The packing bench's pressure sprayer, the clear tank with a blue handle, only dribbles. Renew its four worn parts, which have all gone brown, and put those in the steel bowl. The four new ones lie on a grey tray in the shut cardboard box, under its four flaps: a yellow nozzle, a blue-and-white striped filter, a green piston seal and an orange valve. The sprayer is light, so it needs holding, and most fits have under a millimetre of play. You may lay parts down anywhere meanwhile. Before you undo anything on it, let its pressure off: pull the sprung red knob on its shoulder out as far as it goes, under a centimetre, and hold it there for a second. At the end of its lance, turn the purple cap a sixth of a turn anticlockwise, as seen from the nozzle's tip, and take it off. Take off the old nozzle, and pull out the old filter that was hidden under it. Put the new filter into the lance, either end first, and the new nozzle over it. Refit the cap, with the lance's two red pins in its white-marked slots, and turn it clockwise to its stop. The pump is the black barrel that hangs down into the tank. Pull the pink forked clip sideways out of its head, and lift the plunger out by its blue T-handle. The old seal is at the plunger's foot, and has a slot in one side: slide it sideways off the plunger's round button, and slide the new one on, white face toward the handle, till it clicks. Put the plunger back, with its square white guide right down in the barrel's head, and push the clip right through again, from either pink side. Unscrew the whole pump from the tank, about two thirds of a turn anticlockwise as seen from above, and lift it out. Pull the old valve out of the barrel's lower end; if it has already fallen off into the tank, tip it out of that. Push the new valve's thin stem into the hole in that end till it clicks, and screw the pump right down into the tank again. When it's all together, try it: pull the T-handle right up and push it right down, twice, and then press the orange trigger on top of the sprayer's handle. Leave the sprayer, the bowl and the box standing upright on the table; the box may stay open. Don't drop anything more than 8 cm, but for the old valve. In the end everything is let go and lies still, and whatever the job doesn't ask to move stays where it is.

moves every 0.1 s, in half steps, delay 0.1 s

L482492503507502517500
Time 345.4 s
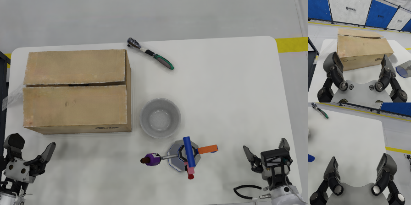C576 R586721275486534593598489519109e604665145 L423688273527508596593473476109e421668136

L463482508514504531500
L443474514519504547495
L435470520524506558500
L436472524524508562488
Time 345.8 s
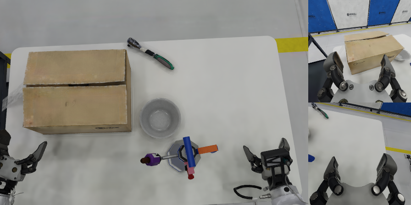C576 R586721275486534593598489519109e604665145 L414683275529504596595507471105e415666139

L440480528520510561491
L448488533520512561485
L452492535518512561489
L463504538516516561483
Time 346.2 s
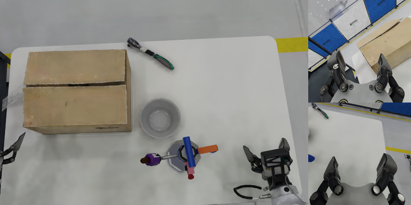C576 R586721275486534593598489519109e604665145 L404680281535505593579552468089e404662148

L469506542516518561489
L475516546514520559483
L481522547514522559488
L489530549514524559481
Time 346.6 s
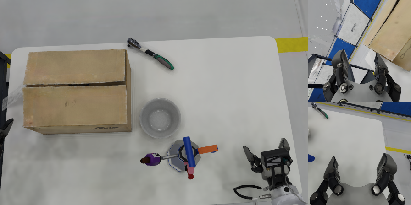C576 R586721275486534593598489519109e604665145 L399683291547513587537587467066e395656163

L495536550512526557486
L505544550514530553487
L509548551517534551493
L513546541513528541500
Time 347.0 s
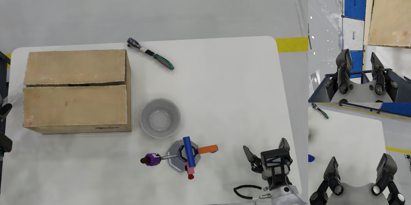C576 R586721275486534593598489519109e604665145 L400690300557523579498596474052e394654177

L512538533512522529500
L507522517507512515500
L499508508
hold
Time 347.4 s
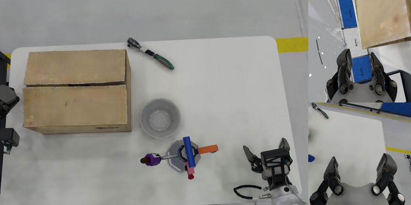C576 R586721275486534593598489519109e604665145 L402695304562527574483596479051e397654189

hold
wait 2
L517500515
L534502530
L540496535
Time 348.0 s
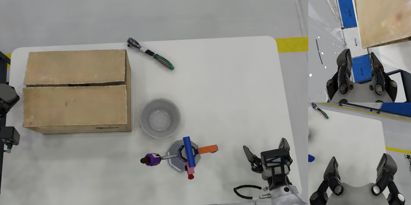C576 R586721275486534593598489519109e604665145 L404695307561527574483596480051e397654190

L536490533
L521468517
L512450505500504498500
L506430468502508500500
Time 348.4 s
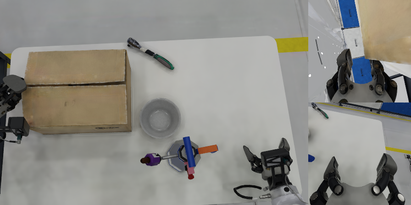C576 R586721275486534593598489519109e604665145 L409688309563527573483596479051e396653188

L506420442502508500500
L508428418500508500500
L510442406500508500500
L511470397500510502500
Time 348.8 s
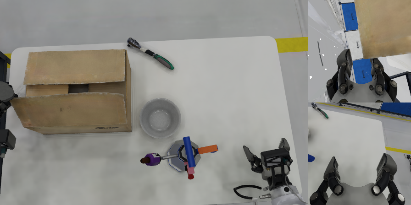C576 R586721275486534593598489519109e604665145 L409676296566526571483597480051e389647176

L511488391500510502500
L511512400498506502500
L510526414498506502500
L505520452
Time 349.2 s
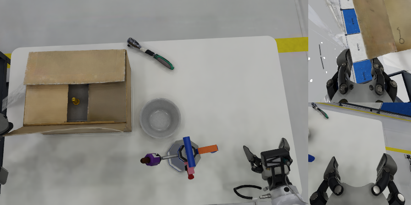C576 R586721275486534593598489519109e604665145 L411677276569527567481596481051e384637161

L501506484
L479488521
L457484539
L464480562492484499500
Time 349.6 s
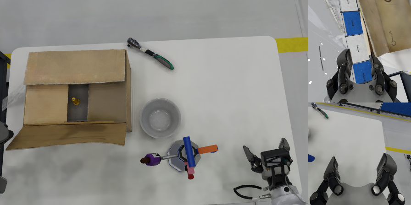C576 R586721275486534593598489519109e604665145 L407676278570527566481596481051e383636161

L487480573482472499500
L526480586474462494500
L545478601471454490500
L576504591471456486500
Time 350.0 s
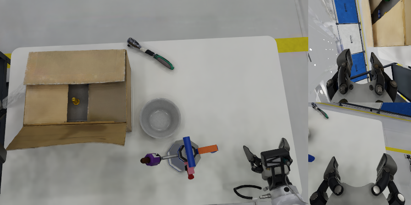C576 R586721275486534593598489519109e604665145 L409674298546540579496590457051e386642170

L591526580473456484500
L604554557474462494500
L608564539478470504500
L607572521481474515500
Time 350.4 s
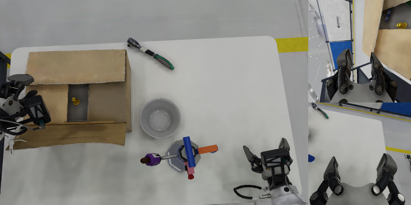C576 R586721275486534593598489519109e604665145 L424684309526553581511582444051e396656178

L603578513482474523500
L588564506486480523500
L572548501491488519500e550528537
L534522500495494512500e517506521
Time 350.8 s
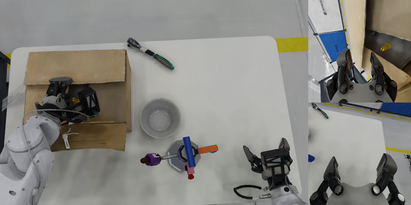C576 R586721275486534593598489519109e604665145 L440697310503563578507578437051e409667186

L514508499
hold
hold
hold
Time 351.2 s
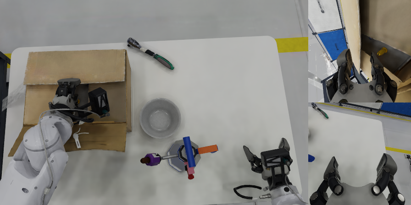C576 R586721275486534593598489519109e604665145 L441699311502564577506577436051e411667190

L499504520
L497510540
L499510548
L499510546
L500480534e496480534
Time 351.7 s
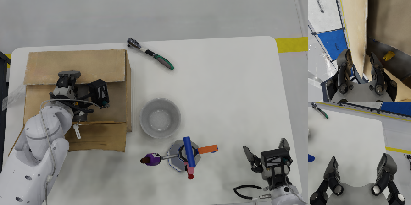C576 R586721275486534593598489519109e604665145 L441700319502564577506577436051e412666195

L498452524e488476529
L496424536
L499412548504500500500
L498414566510500499500
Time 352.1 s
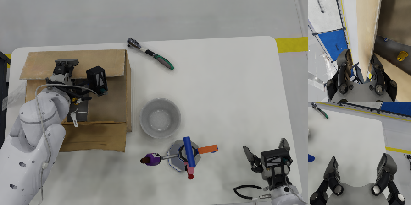C576 R586721275486534593598489519109e604665145 L441688326502563577506577437051e412661203

L497428574512500499500e498456554
L494454584514500499500e504452556
L494474592516500501500
L492506594514498501500
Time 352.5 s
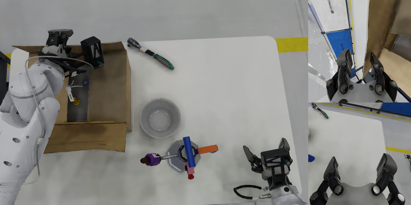C576 R586721275486534593598489519109e604665145 L440676343503554584507584445051e415653214

L496520594514500499500
L493536578512500501500
L492542564510498501500
L494532534
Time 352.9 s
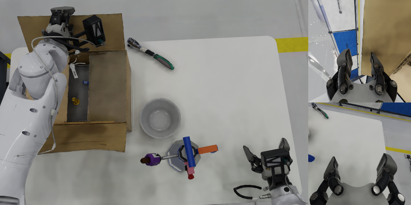C576 R586721275486534593598489519109e604665145 L439681359503545589507589455051e422649223

L495514510
L498482470
L504460438
L514474435496512500500
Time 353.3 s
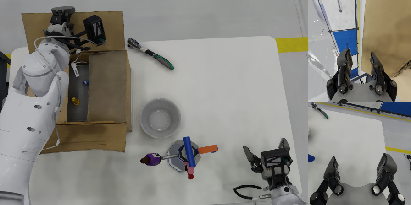C576 R586721275486534593598489519109e604665145 L438679355501546589507588454051e421649222

L527494450492524499500
L530536446482540503488
L534566436476554504488
L527582424474558506484
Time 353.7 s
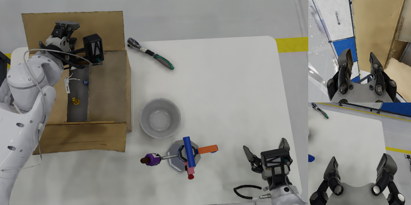C576 R586721275486534593598489519109e604665145 L445685343525556579493583444041e412649215

L520580417476556504490
L509566428482544503493
L504546444488534501500
L500520472494518500500
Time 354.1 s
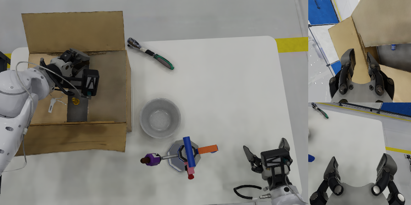C576 R586721275486534593598489519109e604665145 L449698328549566558471574440031e406645214

L496508494
hold
hold
hold
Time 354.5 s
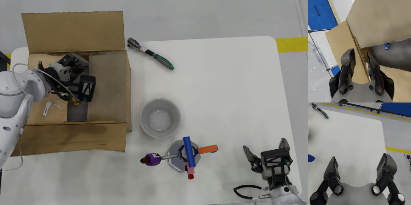C576 R586721275486534593598489519109e604665145 L448698328549566557471574439031e405644214

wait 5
L498512498498500502500
L496526498
L500540496
L504550494
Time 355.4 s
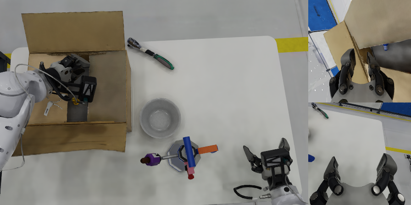C576 R586721275486534593598489519109e604665145 L448701328549566557470574440031e407645214

L516546499
L524534508
L527508516498498502512
L527488518498500500512
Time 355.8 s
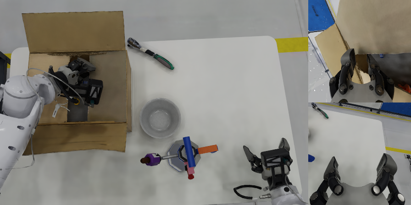C576 R586721275486534593598489519109e604665145 L452708329548568556470572438037e410646217

L527446518500502498520
L521418513500500500514
L533398512502500498512
L543396509504502498506
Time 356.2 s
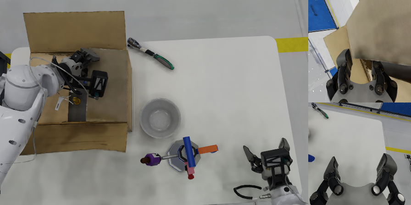C576 R586721275486534593598489519109e604665145 L457695332548568556470572438055e411643219

L554408506
L562416504
L580432503
L592444504
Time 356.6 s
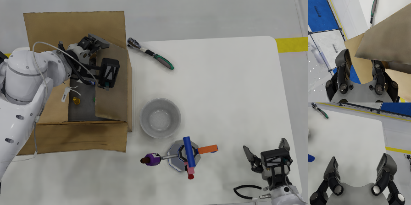C576 R586721275486534593598489519109e604665145 L468680333548568556469573438058e413641222

L600470503
L602486505
L592504502e542494525
L578516501e537492523
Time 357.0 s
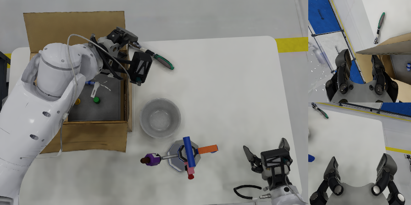C576 R586721275486534593598489519109e604665145 L490676334549567556470573439058e422641227

L538516501
L514508499
L470484494500496500500
L447464486
